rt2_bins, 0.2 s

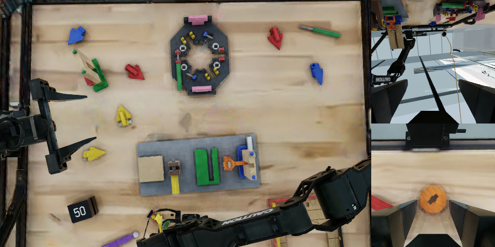R -271 11 20, -49 -1 -87, 1 100 -1, 45. L 51 218 184, 22 -97 -8, 98 21 7, 80. Camera 3 -4 870, 5 3 -100, 0 -100 -3

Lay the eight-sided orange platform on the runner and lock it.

0 127 128 125 128 128 128 110 128 128 128 128 128 128 0
